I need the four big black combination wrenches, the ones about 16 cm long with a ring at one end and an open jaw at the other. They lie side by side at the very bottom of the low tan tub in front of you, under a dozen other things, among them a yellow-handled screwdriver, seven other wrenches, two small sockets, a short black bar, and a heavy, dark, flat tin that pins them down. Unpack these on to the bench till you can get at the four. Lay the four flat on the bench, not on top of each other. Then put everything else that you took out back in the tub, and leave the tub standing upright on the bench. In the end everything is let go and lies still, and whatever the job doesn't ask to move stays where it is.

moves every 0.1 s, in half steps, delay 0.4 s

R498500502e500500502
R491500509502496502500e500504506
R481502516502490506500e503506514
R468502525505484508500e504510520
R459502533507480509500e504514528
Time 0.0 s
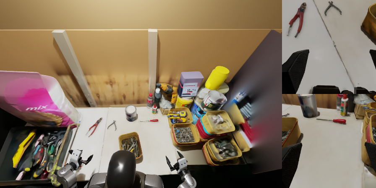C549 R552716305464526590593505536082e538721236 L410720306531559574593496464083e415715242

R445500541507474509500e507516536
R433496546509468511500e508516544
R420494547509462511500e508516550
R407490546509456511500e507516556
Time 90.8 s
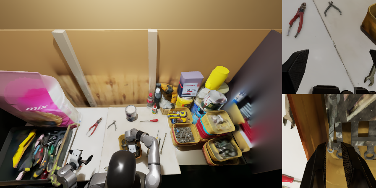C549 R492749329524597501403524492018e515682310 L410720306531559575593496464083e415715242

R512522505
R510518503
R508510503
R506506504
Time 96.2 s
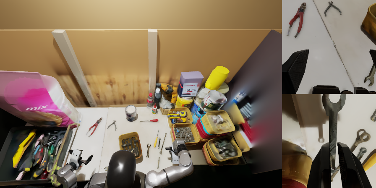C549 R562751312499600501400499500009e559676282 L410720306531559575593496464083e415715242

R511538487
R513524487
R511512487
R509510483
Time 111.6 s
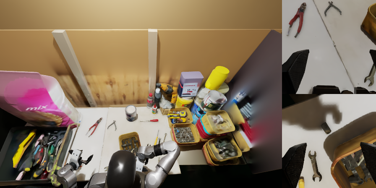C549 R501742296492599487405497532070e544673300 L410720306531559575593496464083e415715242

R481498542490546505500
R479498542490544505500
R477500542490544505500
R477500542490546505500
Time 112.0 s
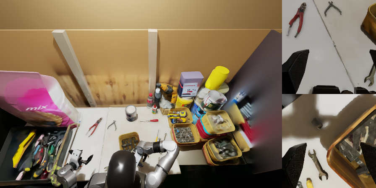C549 R498741303487598484417499555070e543674301 L410720306531559575593496464083e415715242

R477502544490546505500
R477504542492546505500
R484504529494532504500
R484506525496528502500
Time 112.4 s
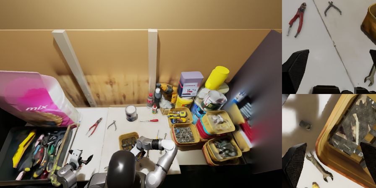C549 R495741308482597482432501573070e541676303 L410720306531559575593496464083e415715242

R484508523496526502500
R482510524496528502500
R489504519498520502500
R491506513498516504500
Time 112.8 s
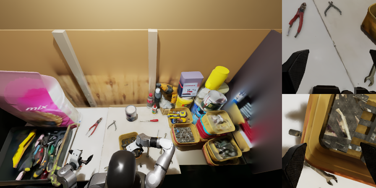C549 R491742313476595482450504587070e539678305 L410720306531559575593496464083e415715242

R491506509498514504500
R491508507498514502500
R491508507498514502500
R491508507498516502500
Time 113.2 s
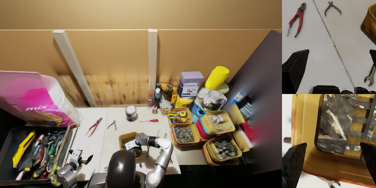C549 R489744316474595482462506592070e537680306 L410720306531559575593496464083e415715242

R491508507498516502500
R493504507500510502500
R494500504
R494498504
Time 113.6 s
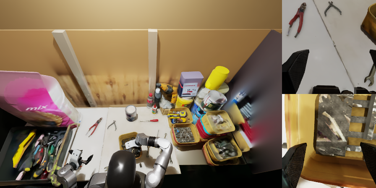C549 R488747316471594483471508595070e536682306 L410720306531559575593496464083e415715242

R496498504
R496498502
R496496504
R496496504
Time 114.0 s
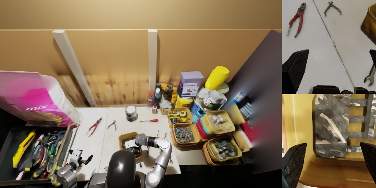C549 R488748317470594484475509596070e536683306 L410720306531559575593496464083e415715242

R498498502
hold
hold
R491526493500502500500
R483552487
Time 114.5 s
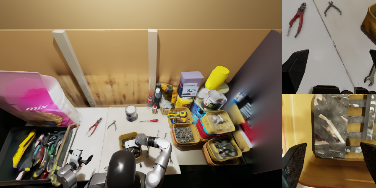C549 R487747317470594484475508596070e536684306 L410720306531559575593496464083e415715242

R481564486500504500500
R485564493
R492548499
R494534502
R500524502
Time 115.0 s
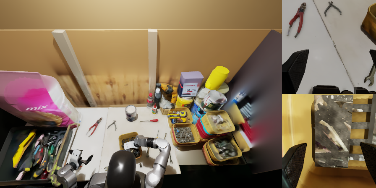C549 R484753315468593483476509597070e534687307 L410720306531559575593496464083e415715242

R500520500
R502514500502498498479
R502508500502498498479
R504504500502498498488
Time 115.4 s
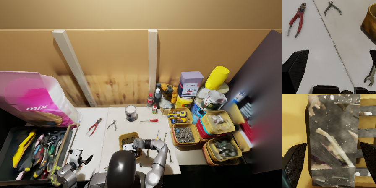C549 R482760314468594484478508597070e531693307 L410720306531559575593496464083e415715242

R504504498500498498488
R504504498500500498488
R504484500
R504462500502498500490
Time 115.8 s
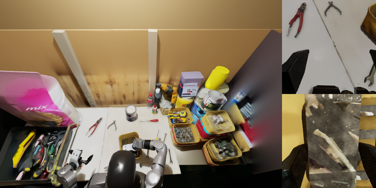C549 R482762315468594485478508597062e531693307 L410720306531559575593496464083e415715242

R502426500504498502490
R494400496504498506490
R489396493504498506490
R491404491
R493440491
R494470495
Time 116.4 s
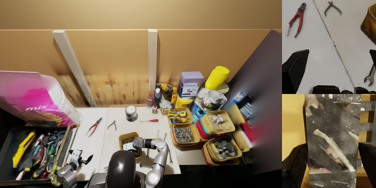C549 R483754316470595488478505597062e533689307 L410720306531559575593496464083e415715242

R496490494
R496490498
R494490500
R496492500
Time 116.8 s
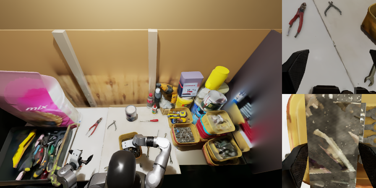C549 R483741316469594489477503597062e534680307 L410720306531559575593496464083e415715242

R496494502
R498496500
hold
hold
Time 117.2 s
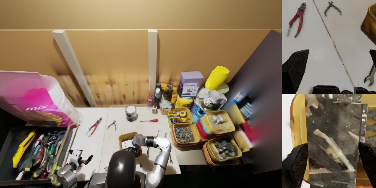C549 R482741315469594489477504597062e534680307 L410720306531559575593496464083e415715242

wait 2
R516492519502512500490
R531486538502524500490
R547486554502532500490
R553492560500536498490
R546496552500530500490
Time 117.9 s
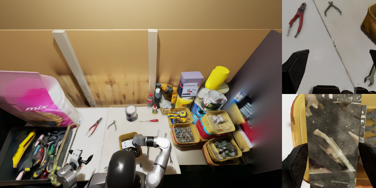C549 R482740316468594489478503597062e535679306 L410720306531559575593496464083e415715242

R546500552500530500490
R553504558500534498490
R551504556500532498490
R555504556500532498490
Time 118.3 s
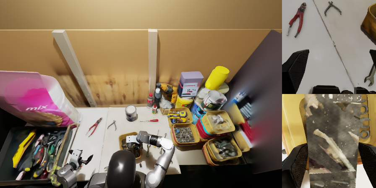C549 R490737324466594496495502600062e539678304 L410720306531559575593496464083e415715242

R557504560500534498490
R555504556500532498490
R557506558500534498490
R557506558500534498490
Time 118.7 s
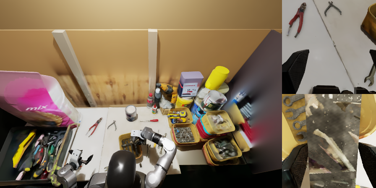C549 R497737333466594502514503599062e541678303 L410720306531559575593496464083e415715242

R555506554500532496490
R552518550500532496490
R550532546500532498490
R539556535500536498490
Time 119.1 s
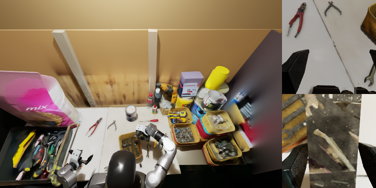C549 R506737344466594509535503594062e541679303 L410720306531559575593496464083e415715242

R528572522502540496490
R515560511502532498490
R508558505500522498490
R508566505502514498490
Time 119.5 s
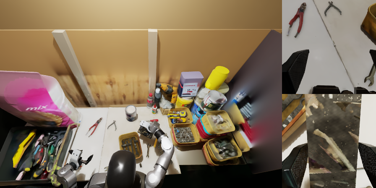C549 R512741351469594514549503587062e539683305 L410720306531559575593496464083e415715242

R508564505502510498490
R511552507502508498490
R511544509
R512534505
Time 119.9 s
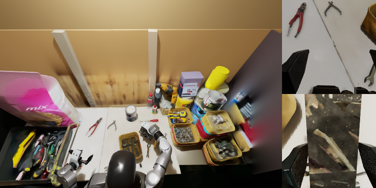C549 R513755352472594519563503577062e536691306 L410720306531559575593496464083e415715242

R516520503
R514510501502500494490
R512508497
R510506497500498494514
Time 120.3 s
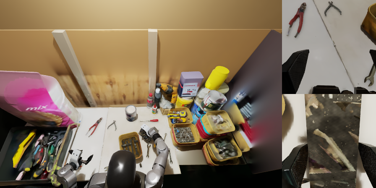C549 R512763353471594520566504575062e533696306 L410720306531559575593496464083e415715242

R510504497500498494510
R512506497498500494507
R508506495
R508504497
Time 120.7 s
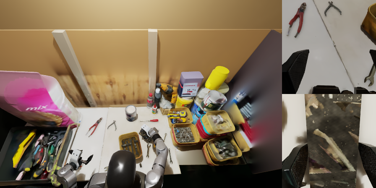C549 R513764353472593521567503575063e533697306 L410720306531559575593496464083e415715242

R504502498
R502474500
R500446500500498500500
R489422493498482498460
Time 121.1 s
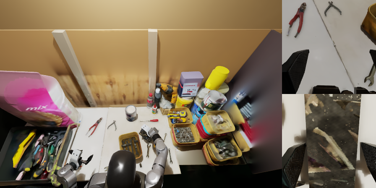C549 R514764353473594521566502575072e533697306 L410720306531559575593496464083e415715242

R477414486496466496460
R462420473496456494473
R455430466495456492491
R466462471496472494500
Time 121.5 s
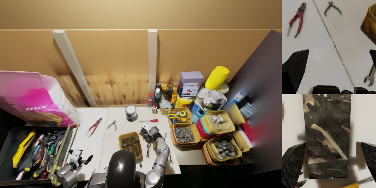C549 R516756354475594521565500576059e535692306 L410720306531559575593496464083e415715242

R483486483496486498500
R498502494
hold
hold
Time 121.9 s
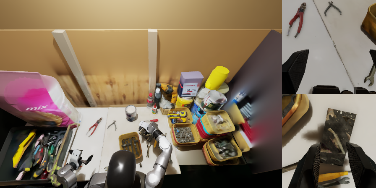C549 R510743351474595514546499589032e537683306 L410720306531559575593496464083e415715242

hold
R479496492500492498500
R460494481500482496500
R441494469500470494500
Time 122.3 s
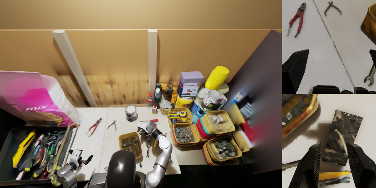C549 R509742349474596512542500591032e536682306 L410720306531559575593496464083e415715242

R431496461498464494500
R428500458497462492500
R429500460497462492500
R430502459497462492500
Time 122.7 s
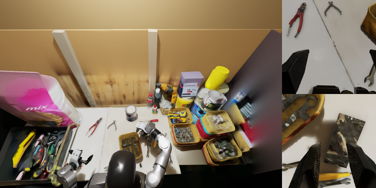C549 R503741347474596509535500594032e534681307 L410720306531559575593496464083e415715242

R433504461499462492500
R458504473500476494500
R464508479500480494500
R466510481498480496500
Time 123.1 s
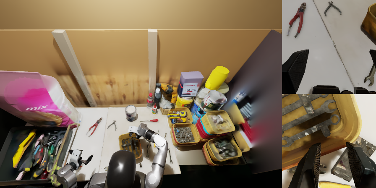C549 R490741340477597502511501599032e528680309 L410720306531559575593496464083e415715242

R462510481500480496500
R473506490500484496500
R479510492500488496500
R486514495500490498500
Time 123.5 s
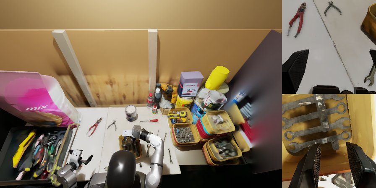C549 R482743334480598497495502600032e522680310 L410720306531559575593496464083e415715242

R490514497500492498500
R494514496500492498500
R494512496500494498500
R494512496500494498500
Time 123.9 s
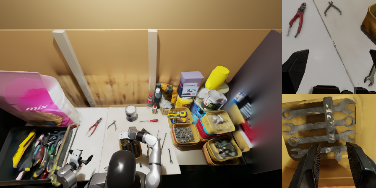C549 R478744332482598495487502599032e518681310 L410720306531559575593496464083e415715242

R494514495498494498500
R496512496498494498500
R498508496
R500506498
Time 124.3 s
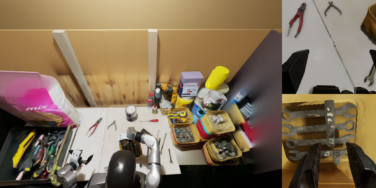C549 R476746332483598495482502598032e516682310 L410720306531559575593496464083e415715242

R500504498
R500504498
R500504498
R500504498
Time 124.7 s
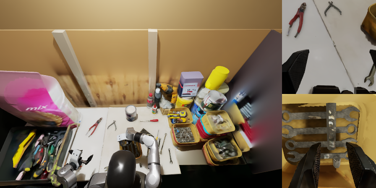C549 R475747332484599494479502598032e515683310 L410720306531559575593496464083e415715242

hold
hold
hold
hold
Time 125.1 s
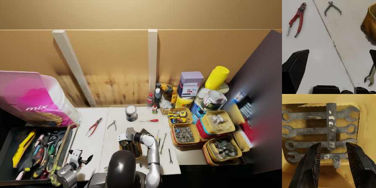C549 R475748331484599494479503598032e514683310 L410720306531559575593496464083e415715242

R498526498
R494550496500498502500
R492560501
R492556505
R495542506
R496530506
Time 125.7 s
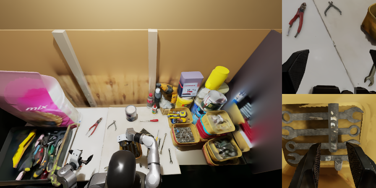C549 R475751330484598492479504598032e514685310 L410720306531559575593496464083e415715242

R499518508
R498516504
R500508504502500498476
R500504502502500498476
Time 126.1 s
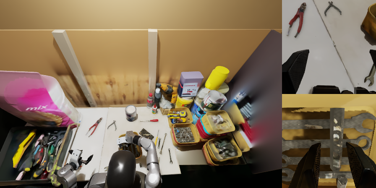C549 R473760330483598492478504598032e511692309 L410720306531559575593496464083e415715242

R502502502502500500487
R502500500502500500491
R500500500500500500491
R502500502500502498491
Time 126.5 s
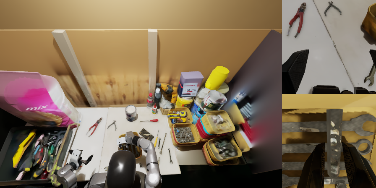C549 R473762330483598493478503598019e510694309 L410720306531559575593496464083e415715242

R502480500
R502458500
R498424496
R491402493
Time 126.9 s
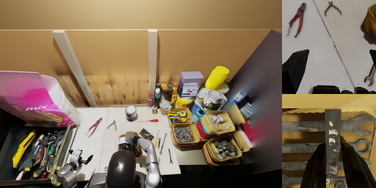C549 R473762331483598494478502598017e510693309 L410720306531559575593496464083e415715242

R489400489
R491410487
R491444489
R493474493
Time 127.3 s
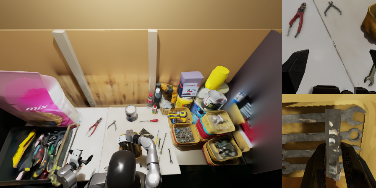C549 R474754333486599496480501598017e512688310 L410720306531559575593496464083e415715242

R494490495
R494492498
R494492498
R494492500
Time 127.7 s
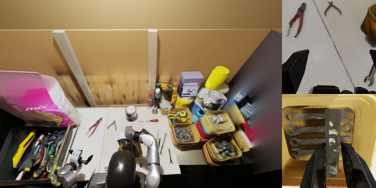C549 R474741331486599495479502598017e513679310 L410720306531559575593496464083e415715242

R494492500
R496496500
hold
hold
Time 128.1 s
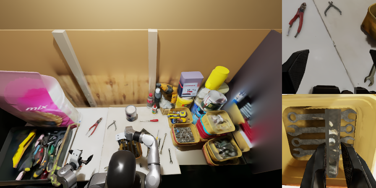C549 R474741331485599494479503598017e514679310 L410720306531559575593496464083e415715242

hold
hold
R522500480500488500490
R545500460500476500490
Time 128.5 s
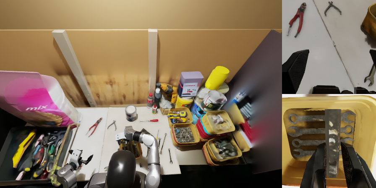C549 R473740331484599494479503598017e516678310 L410720306531559575593496464083e415715242

R557502441500466500490
R557508431498462498490
R555510431498464498490
R555510435500464498490
R557510433500462498490
R557512435498462498490
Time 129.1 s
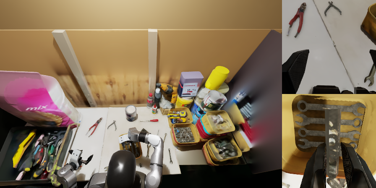C549 R483739324484598492465502594017e525675309 L410720306531559575593496464083e415715242

R557514435498462498490
R557516435498462498490
R557516435498464498490
R559524435498462498490
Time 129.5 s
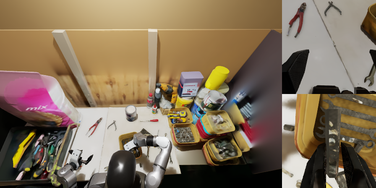C549 R492739316486598490451502587017e535673305 L410720306531559575593496464083e415715242

R559530433496462498490
R555532435496464498490
R549546440496464498490
R546560444496462498490
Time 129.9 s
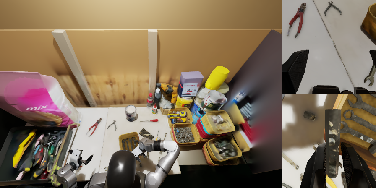C549 R502741307487599489436500576017e545671299 L410720306531559575593496464083e415715242

R529576460496470498490
R516584473496480498490
R507568485496490498490
R509556491
